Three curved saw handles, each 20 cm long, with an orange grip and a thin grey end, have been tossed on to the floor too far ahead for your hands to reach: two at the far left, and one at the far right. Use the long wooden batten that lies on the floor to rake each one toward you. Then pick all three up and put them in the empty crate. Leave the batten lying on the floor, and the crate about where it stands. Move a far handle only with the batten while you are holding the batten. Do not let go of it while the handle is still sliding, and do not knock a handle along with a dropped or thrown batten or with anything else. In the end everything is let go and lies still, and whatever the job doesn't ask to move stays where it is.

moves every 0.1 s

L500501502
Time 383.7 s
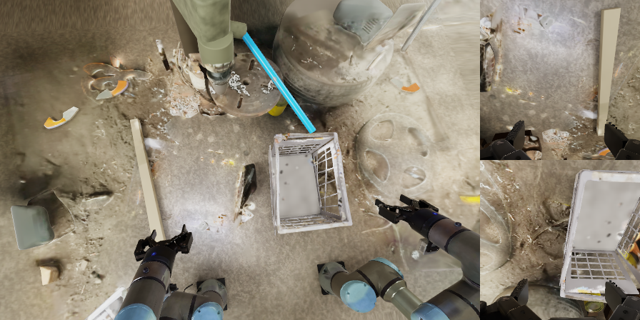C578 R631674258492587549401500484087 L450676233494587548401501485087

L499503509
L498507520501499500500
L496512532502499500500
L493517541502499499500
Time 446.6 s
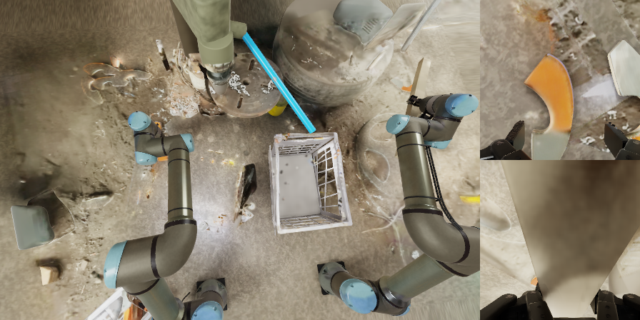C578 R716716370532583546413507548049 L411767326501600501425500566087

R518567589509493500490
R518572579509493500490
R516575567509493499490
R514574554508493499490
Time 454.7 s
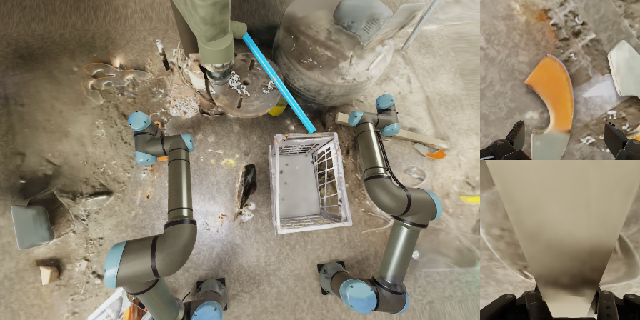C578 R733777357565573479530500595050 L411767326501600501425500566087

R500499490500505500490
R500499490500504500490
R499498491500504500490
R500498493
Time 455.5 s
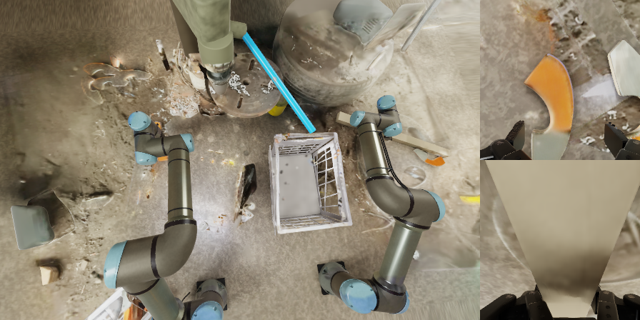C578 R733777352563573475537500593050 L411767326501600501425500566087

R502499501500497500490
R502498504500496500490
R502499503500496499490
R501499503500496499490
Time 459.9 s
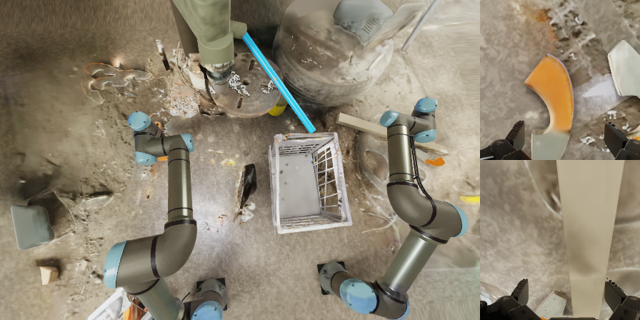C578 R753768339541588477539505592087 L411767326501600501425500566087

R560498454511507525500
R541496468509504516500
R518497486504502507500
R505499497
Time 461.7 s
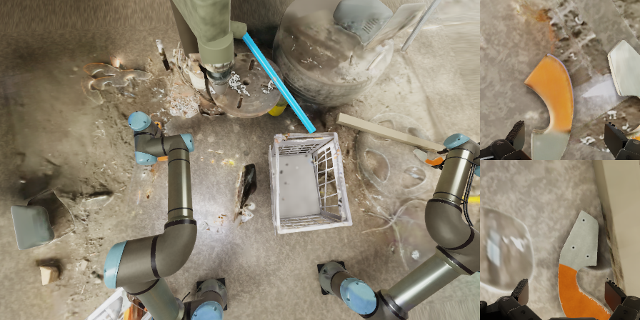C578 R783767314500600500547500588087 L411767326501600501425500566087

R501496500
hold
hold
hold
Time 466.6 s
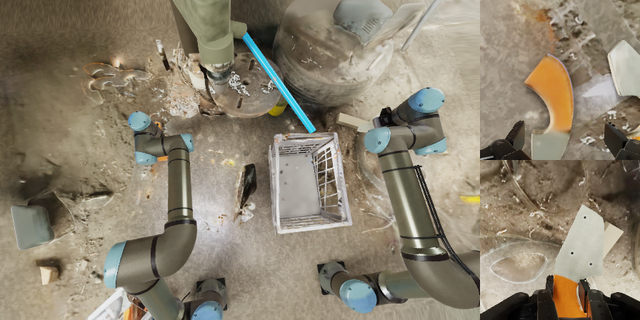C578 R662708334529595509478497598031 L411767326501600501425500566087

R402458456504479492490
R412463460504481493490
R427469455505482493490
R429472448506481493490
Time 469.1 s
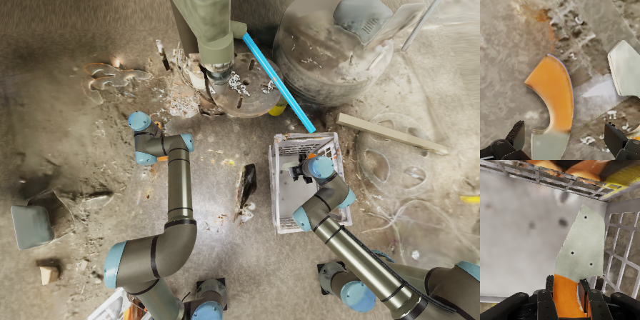C578 R583750294511598513481489597031 L411767326501600501425500566087

R495599501488532514490
R498577498490525511490
R501548497493516507490
R501522498497507503490
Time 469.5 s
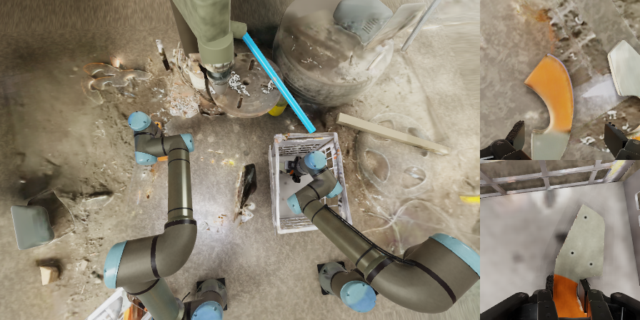C578 R582774294501600501509499600031 L411767326501600501425500566087

R501506499
hold
hold
hold
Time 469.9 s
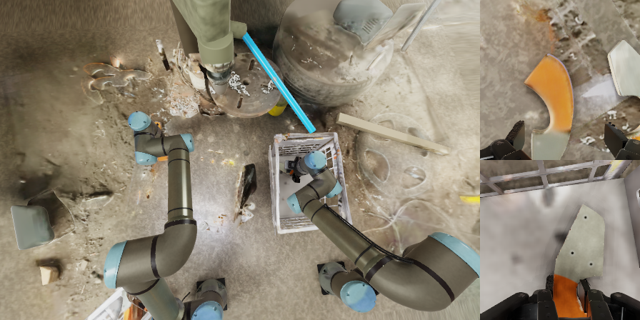C578 R582776294500600500511500599031 L411767326501600501425500566087

R500500500500500500527
R500500500500500500527
R500500500500500500527
R500500500500500500519
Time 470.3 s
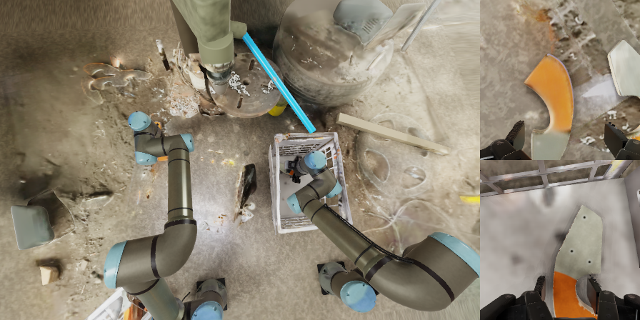C578 R582776294500600500511500599054 L411767326501600501425500566087

R500500500500500500507
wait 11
R502494500
R506476501502500499500
R513450502505500497500
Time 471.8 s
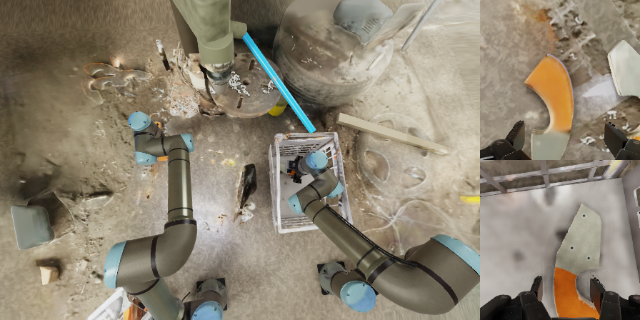C578 R583774294501600500511500599058 L411767326501600501425500566087

R521423501508501495500
R529403496510502494500
R538388488512502493500
R548380478513502493500
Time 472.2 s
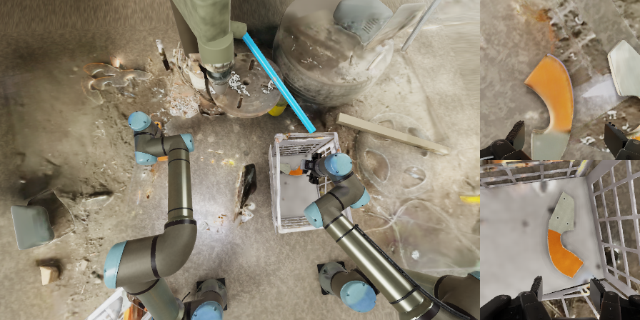C578 R595736291509599514512485598058 L411767326501600501425500566087

R557378467514503492500
R565382457514503493500
R569391449514503493500
R570404444513503493500
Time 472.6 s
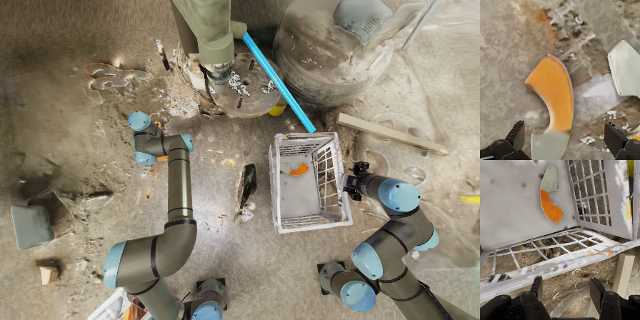C578 R619695276519594530514467594058 L411767326501600501425500566087

R567420444511504494500
R559438449510503495500
R546456460507502497500
R530474474505501498500
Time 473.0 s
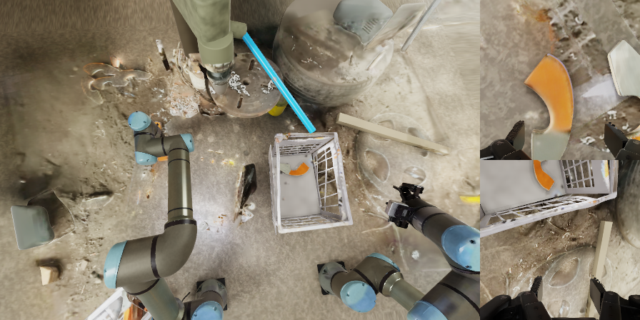C578 R639673259526588539515456589058 L411767326501600501425500566087

R513489489
R504497497
hold
hold
hold
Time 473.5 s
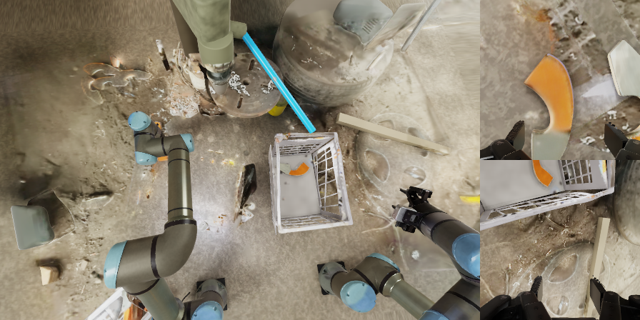C578 R641672257526588541515455588058 L411767326501600501425500566087

L500506502500501500475
L501512503500502500475
L501517503500503500475
L501514503500502500490
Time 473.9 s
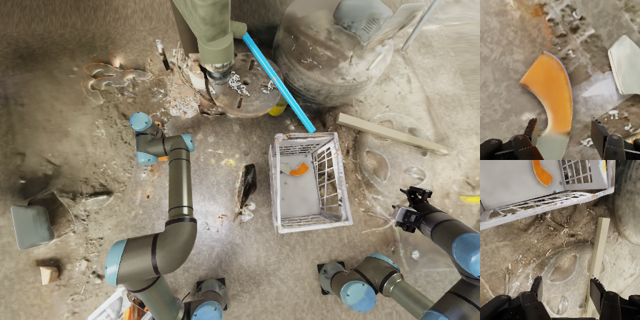C578 R641672257526588541515455588058 L411771327501600501426500568063

L501515501
L501516500
L501516500
L501516499
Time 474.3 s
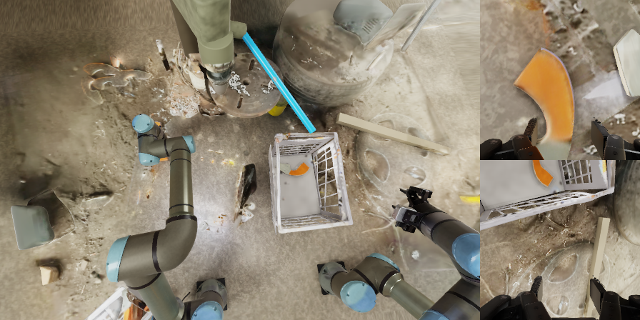C578 R641672257526588541515455588058 L411776327501600501427500568063

L501512500
L501510500
L501506500499500500460
L501503500499500500460
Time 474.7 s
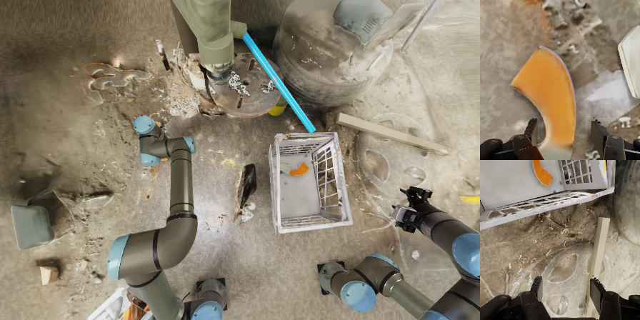C578 R641672257526588541515455588058 L411779327501600500427500568054

L501501500499500500460
L501500500500500500460
L500500500500500500466
L500500500500500500466
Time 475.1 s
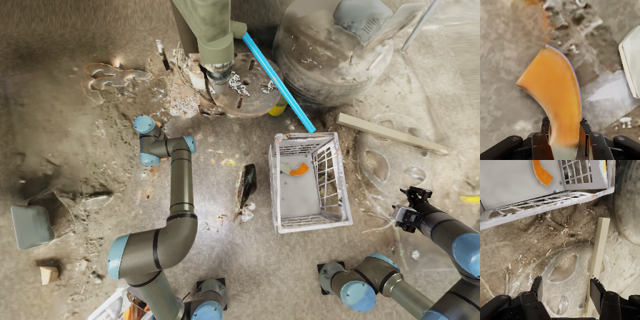C578 R641672257526588541515455588058 L411779327501600500427501568034

L501500500500500500466
hold
L500494500
L500488500
L500483500
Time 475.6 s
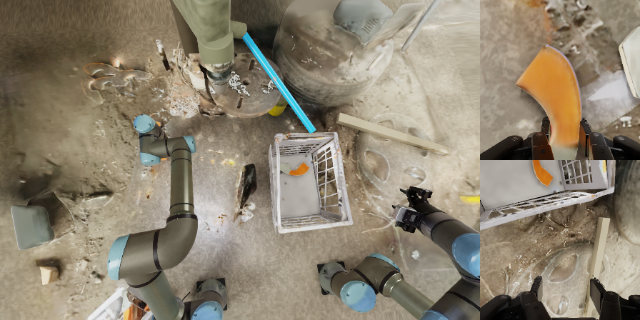C578 R641672257526588540515455588058 L411778327501600499427501568034

L499480501
L499481501
L499481501
L499487501
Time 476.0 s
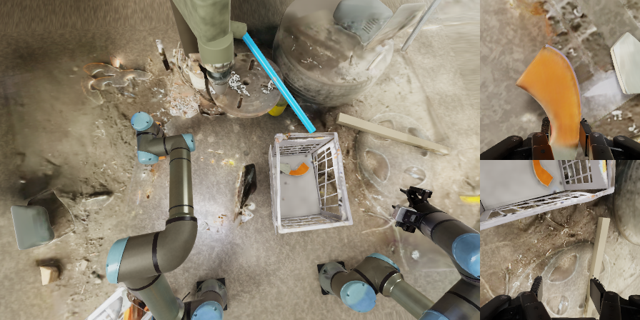C578 R641672257526588540515455588058 L411771327501600500427501568034

L500493501
L500497501
L499497501
L499497501
L499497501
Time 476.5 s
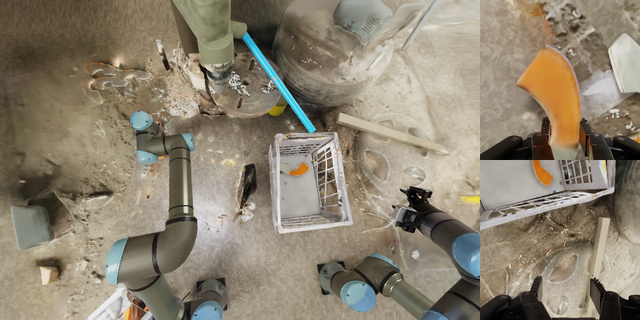C578 R641672257526588540515455588058 L411770327501600500427501568034

L500499500
hold
hold
hold
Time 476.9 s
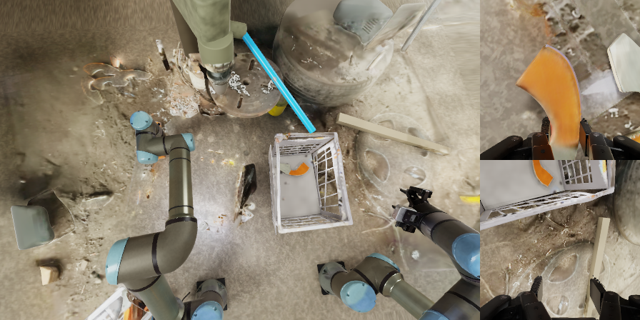C578 R641672257526588540515455588058 L411770327501600500427500568034

hold
L506496501
L525483504502499499490
L554465508503498497490
L584447509505497495490
L607432504505496493490
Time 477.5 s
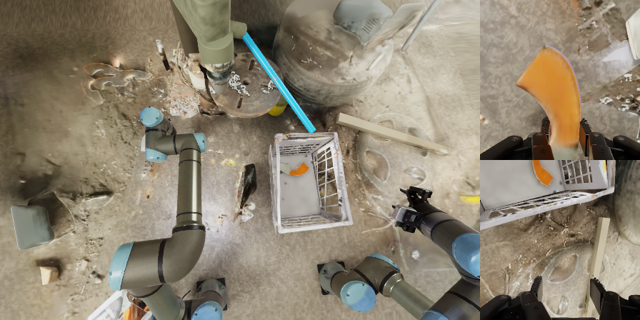C578 R641672257526588540515455588058 L432756330505600504425501566034

L626421494506495491490
L585447493504496493490
L593443484503496492490
L609433471502496490490
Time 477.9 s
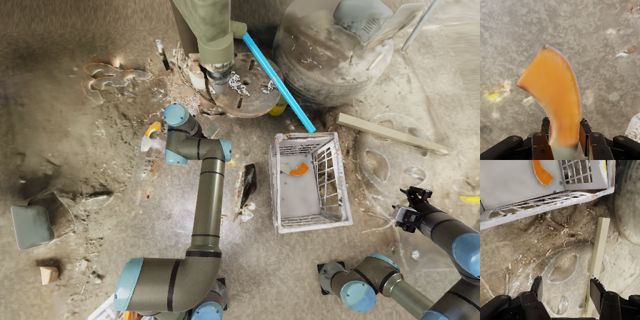C578 R641672257526588540515455588058 L462737328512599510422504562034

L598440472501497491490
L593440462501497490490
L602435446499496488490
L591442451500497490490
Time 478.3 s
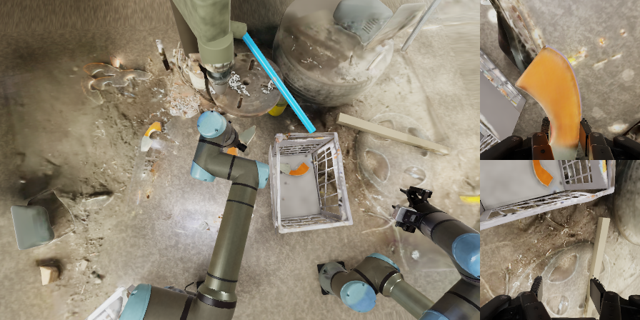C578 R641672257526588540515455588058 L508708311528595512420515558034

L581446443498498490490
L581444430496498489490
L572450437496499490490
L558456437496499491490
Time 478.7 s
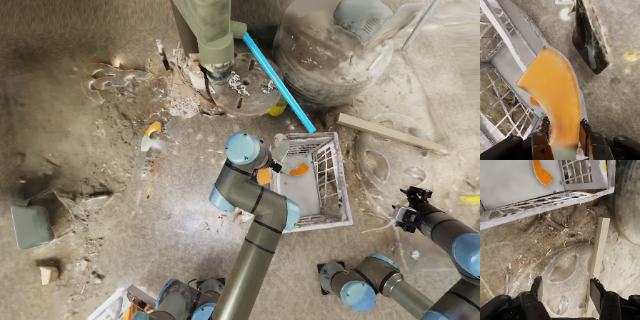C578 R641672257526588540515455588058 L534690290539592510422527556034

L554458431495499491490
L565446409493499489490
L546458423493499491490
L532471441494500494490
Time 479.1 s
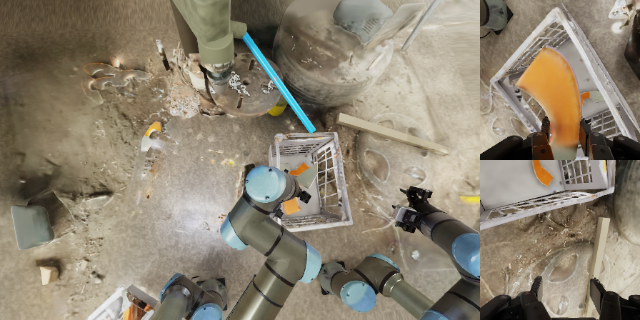C578 R641672257526588540515455588058 L553673262549587504425540552034

L518483463496500496490
L508493484
L502499496
hold
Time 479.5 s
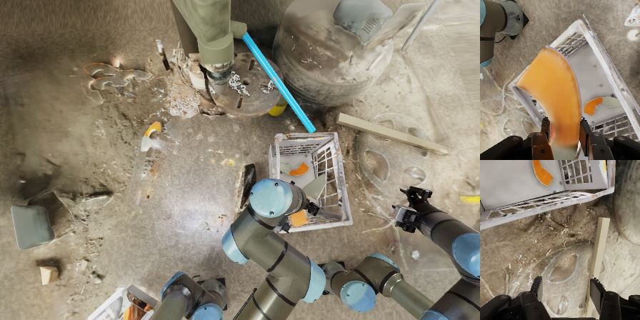C578 R641672257526588540515455588058 L556670255552586502426543551034

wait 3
L507515505500503502490
L523552514502510508490
L543603522505520516490
L557650521506530523490
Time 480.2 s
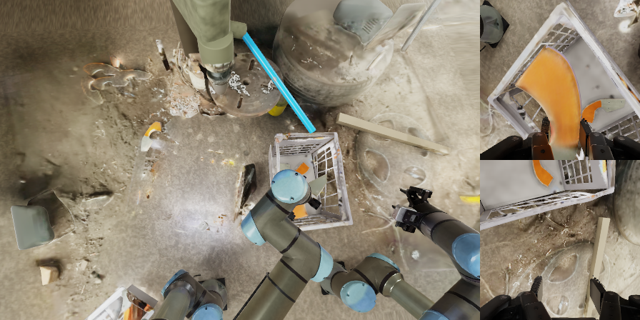C578 R641672257526588540515455588058 L566694261540592497431532564034

L539607512504521517490
L536619502504525518490
L533635493505530520490
L528620492503527518490
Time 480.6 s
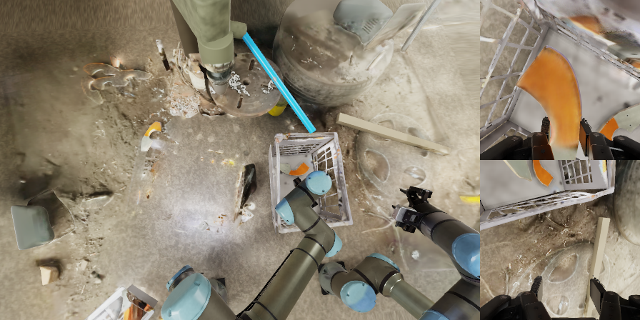C578 R641672257526588540515455588058 L581742261514599493452513587034

L517604487502524516490
L510591485502522514490
L509592482502523514490
L502540492501511507490
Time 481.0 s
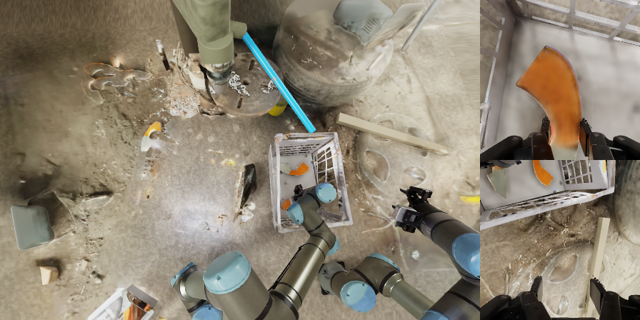C578 R641672257526588540515455588058 L584773256495600494475505597034

L500510498500503502490
hold
hold
hold
hold
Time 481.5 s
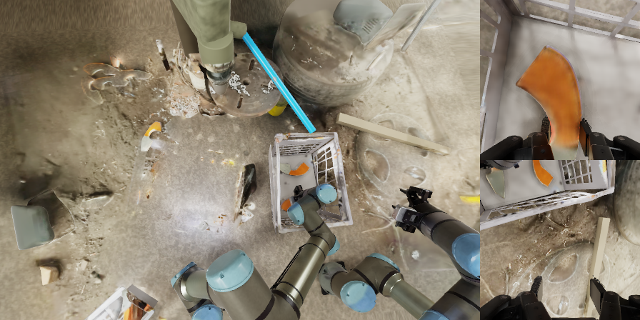C578 R641672257526588540515455588058 L584775256494600494476505597034

L500500500500500500524
L500500500500500500524
L500500500500500500524
L500500500500500500518
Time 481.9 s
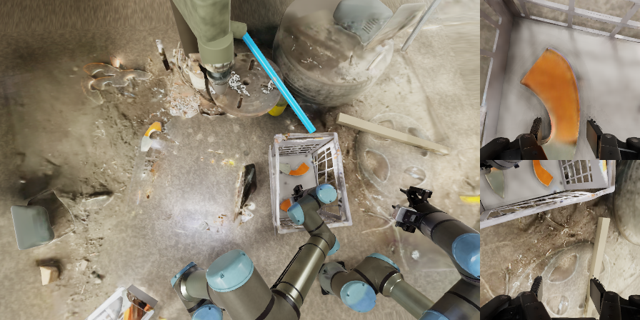C578 R641672257526588540515455588058 L584775256494600494476505597056

L500500500500500500505
hold
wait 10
L497489505501500499500
L490461518502500497500
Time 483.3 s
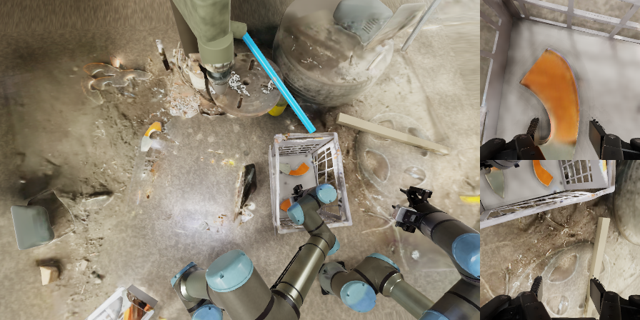C578 R641672257526588540515455588058 L584774256494600494476505597058

L476419535505500493500
L458378546508500490500
L466411531506500493500
L452396528507500493500
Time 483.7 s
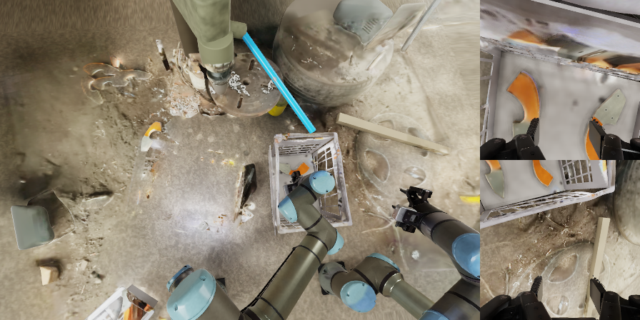C578 R641672257526588540515455588058 L571739270504600501476499597058

L431374524509500492500
L438386521509500492500
L429388506510500493500
L414382492512500494500
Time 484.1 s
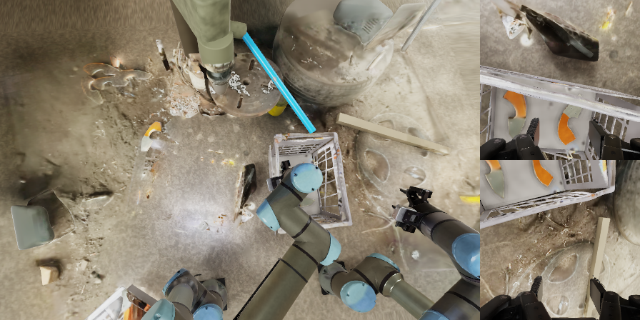C578 R641672257526588540515455588058 L547698275513598513476491597058

L423394492511500495500
L428410480510500496500
L429418472509500497500
L437426474508499497500
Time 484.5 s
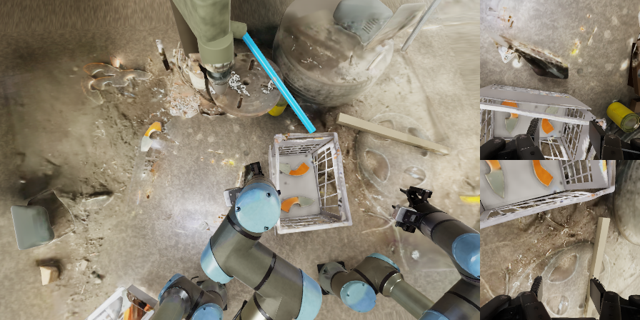C578 R641672257526588540515455588058 L518661267518595526475479595058

L455450476506500499500
L471470483504500500500
L476474486504500499500
L494493496
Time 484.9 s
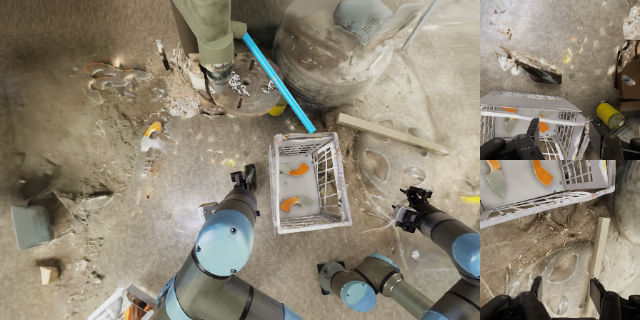C578 R641672257526588540515455588058 L508651262518593530475475593058

hold
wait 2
L499500503
L497503515499498501500
L494507532498495501500
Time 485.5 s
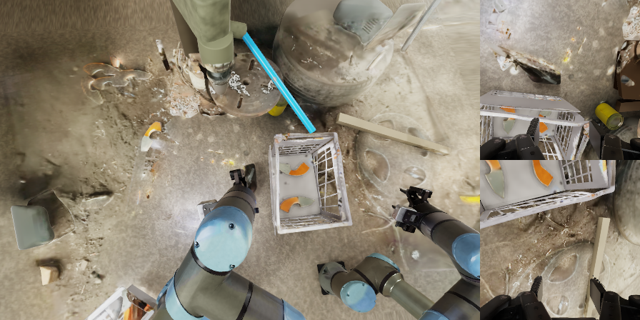C578 R641672257526588540515455588058 L507651265518594530474475593058

L488512550497492501500
L481519565497490501500
L472528579496489501500
L461539589495487501500
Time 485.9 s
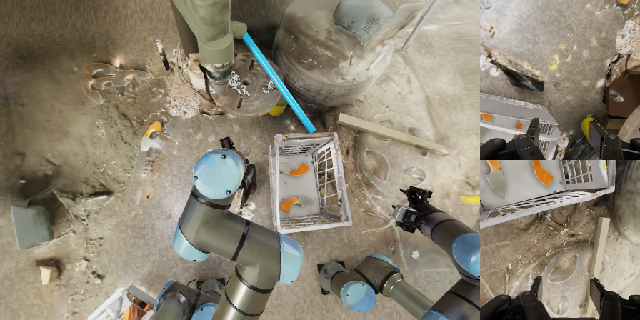C578 R641672257526588540515455588058 L499659289513595528462479590058

L447550596494486501500
L433562599494484501500
L418574597494484501500
L405586591493483500500
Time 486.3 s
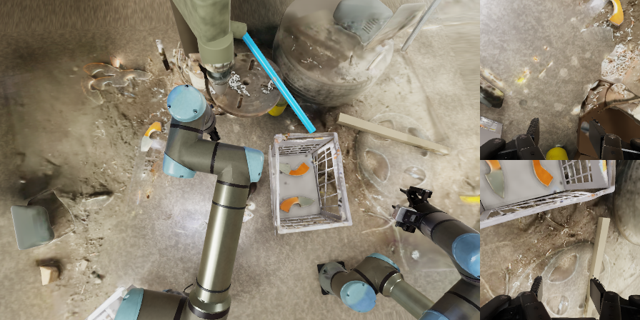C578 R641672257526588540515455588058 L474683324507597522445485582058

L436558555495490500500
L429563548496489499500
L415577545495488499500
L423568539496489499500
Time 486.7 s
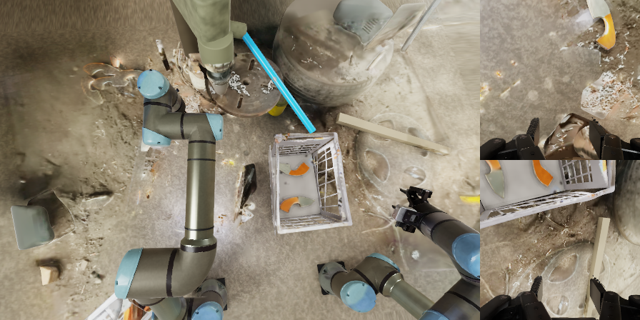C578 R641672257526588540515455588058 L444709343505599516433491573058

L424570528496490499500
L414579522496489499500
L423570519496491499500
L430567509497492499500
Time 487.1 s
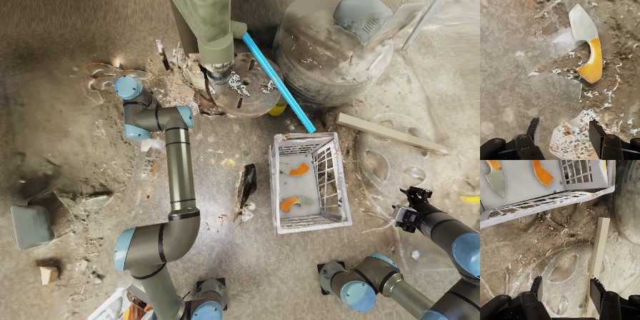C578 R641672257526588540515455588058 L417734350504599512425495565058

L428571502497491499500
L407590499496488499500
L426575494496491498500
L445557492497494499500
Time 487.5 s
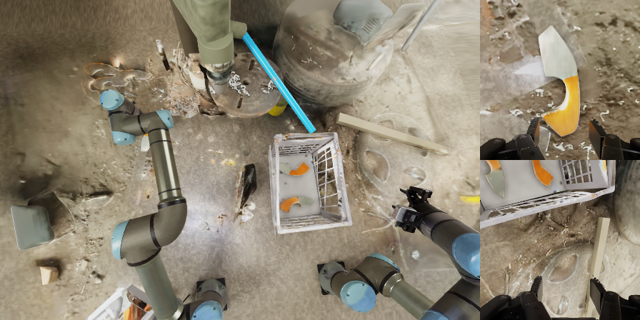C578 R641672257526588540515455588058 L389761348505600508417499556058

L467536493498496499500
L486516497
L496504500
hold
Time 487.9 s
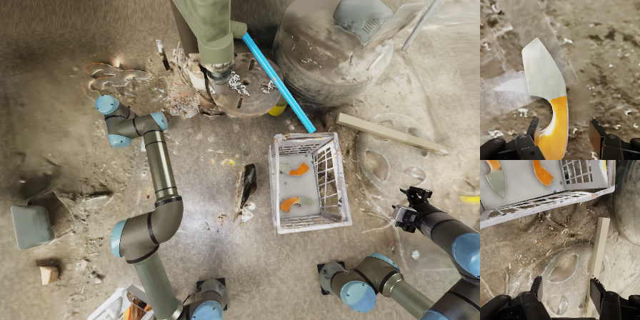C578 R641672257526588540515455588058 L383767347505600507416500554058

hold
hold
L501507501
L501512502
L502517503500499500500
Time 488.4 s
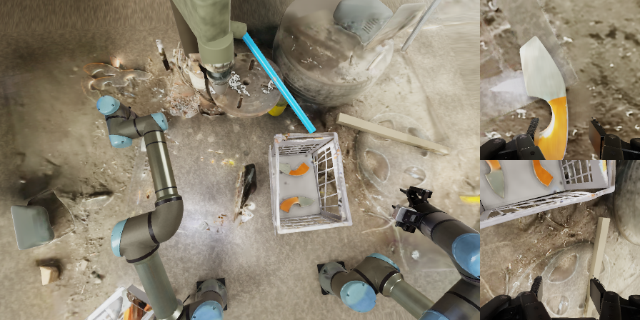C578 R641672257526588540515455588058 L383769347505600507416500554058

L502515502
L502515501
L501515500
L501517500
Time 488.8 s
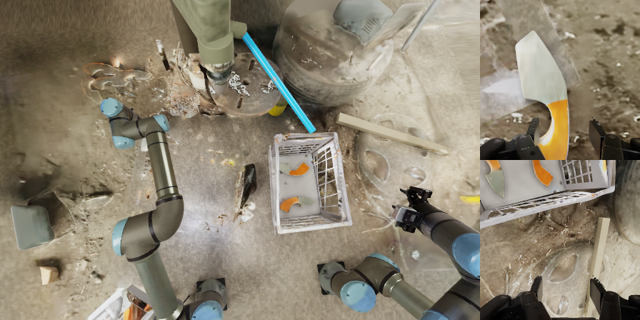C578 R641672257526588540515455588058 L383775348505600507415500553058

L501516500
L501512500
L501509500
L501505500500500500460
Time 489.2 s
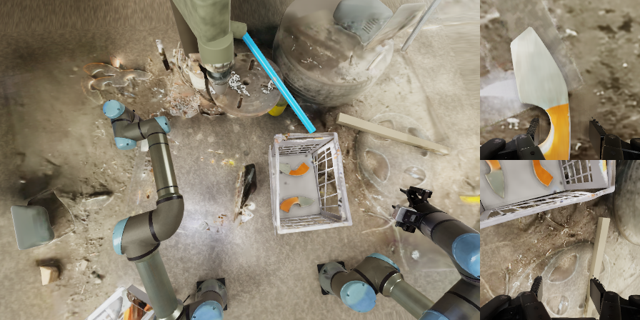C578 R641672257526588540515455588058 L383778348505600507415500553058

L501502500500500500460
L501501500500500500460
L501499500500500500460
L501499500500500500474
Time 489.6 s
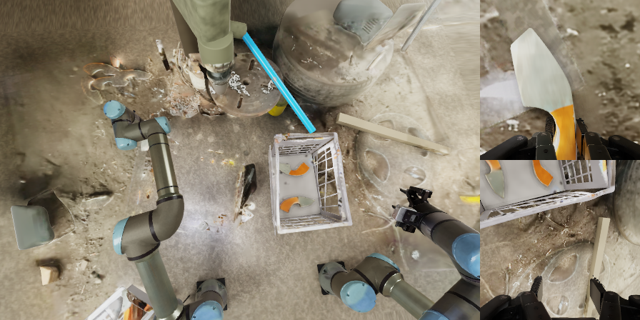C578 R641672257526588540515455588058 L383779348505600507415500553027

L501499500500500500474
L501499500500500500474
hold
L500493500
L500487500
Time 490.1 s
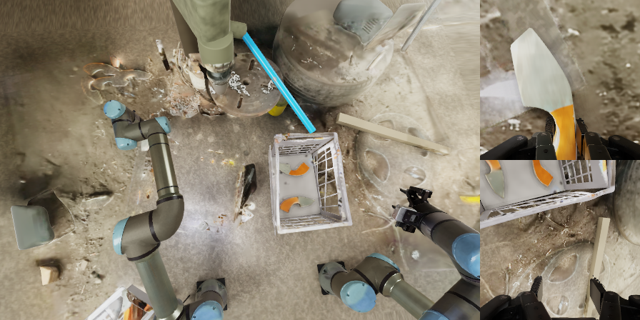C578 R641672257526588540515455588058 L384778348505600507415501553027

L500482501
L499481501
L499482501
L500483500
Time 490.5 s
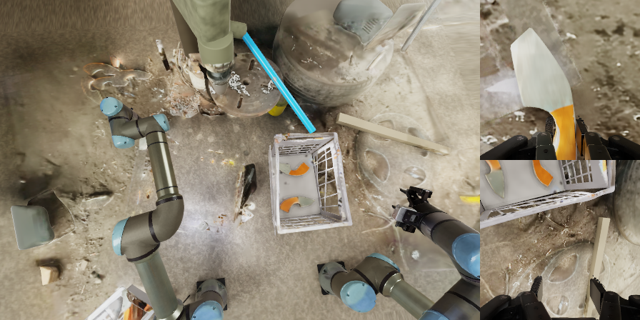C578 R641672257526588540515455588058 L384772348505600507415501553027

L500488501
L499494501
L499498501
L500502500
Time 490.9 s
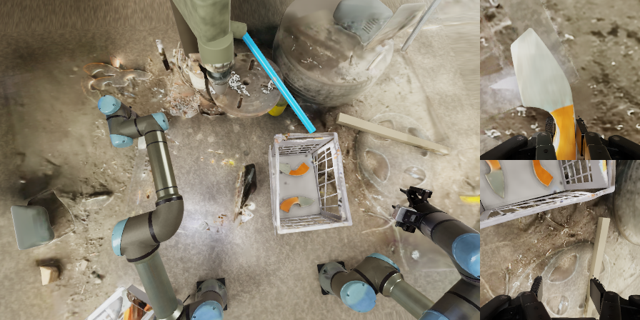C578 R641672257526588540515455588058 L384769348505600507415500553027

L500503499
L500502500
L500502499
hold
hold
